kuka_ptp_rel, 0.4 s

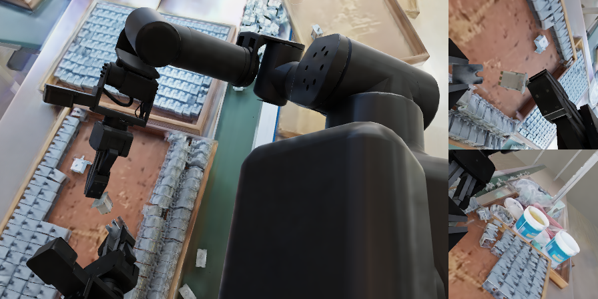R joints -21 -35 4 -113 -76 82 20, 400 -94 255, 14 89 -43, 64 -41 -65, 5. L joints -101 46 -130 -130 105 2 20, 343 -24 199, 28 -71 -64, -75 -58 31, 21. Camera 124 32 830, 9 -41 -91, -98 -22 0

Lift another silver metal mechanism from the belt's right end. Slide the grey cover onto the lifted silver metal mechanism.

R: GRIP(0.0)
L: PTP_REL {A1 -1.17, A2 -1.29, A3 1.44, A4 0.33, A5 2.73, A6 0.74, A7 0.42}
L: GRIP(0.0)
